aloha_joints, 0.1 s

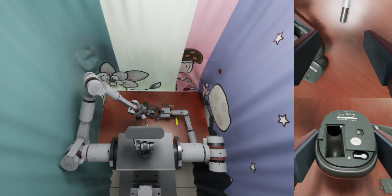R joints 104 -80 -101 -82 79 75 -85, 402 -34 55, 14 92 -37, 99 -11 9, 57. L joints -50 108 -149 120 54 26 40, 331 29 135, 2 -14 -99, -58 81 -13, 49. Camera -102 -19 1346, 46 1 -89, 0 -100 -1
[-0.880, 1.886, -2.595, 2.087, 0.939, 0.457, 0.695, 0.63, 1.820, -1.399, -1.759, -1.427, 1.370, 1.312, -1.487, 0.73]

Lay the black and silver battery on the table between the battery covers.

[-0.852, 1.866, -2.613, 2.086, 0.999, 0.488, 0.675, 0.64, 1.856, -1.392, -1.772, -1.395, 1.363, 1.348, -1.465, 0.21]
